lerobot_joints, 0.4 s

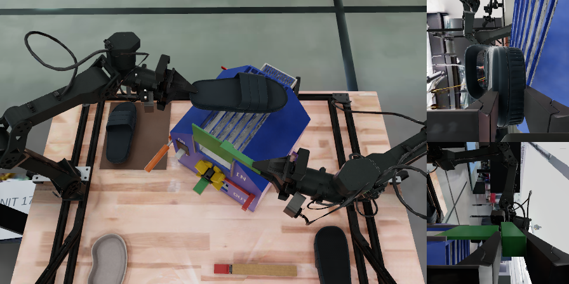R joints 29 66 57 9 45 -90, -56 -89 390, 29 96 0, 1 0 100, 16. L joints 40 81 71 -4 52 103, 151 58 361, -22 -96 -16, 6 15 -99, 18. Camera -299 -2 1020, 43 1 -90, 1 -100 -1
{"right_j1.pos": 29.4, "right_j2.pos": 66.4, "right_j3.pos": 56.9, "right_j4.pos": 9.3, "right_j5.pos": 45.4, "right_j6.pos": -89.9, "right_grip.pos": 20, "left_j1.pos": 40.3, "left_j2.pos": 81.5, "left_j3.pos": 71.2, "left_j4.pos": -4.0, "left_j5.pos": 51.5, "left_j6.pos": 102.9, "left_grip.pos": 23}

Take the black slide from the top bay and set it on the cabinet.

{"right_j1.pos": 29.4, "right_j2.pos": 66.4, "right_j3.pos": 56.9, "right_j4.pos": 9.3, "right_j5.pos": 45.4, "right_j6.pos": -89.9, "right_grip.pos": 6, "left_j1.pos": 40.1, "left_j2.pos": 81.5, "left_j3.pos": 65.5, "left_j4.pos": 1.5, "left_j5.pos": 51.2, "left_j6.pos": 103.2, "left_grip.pos": 10}
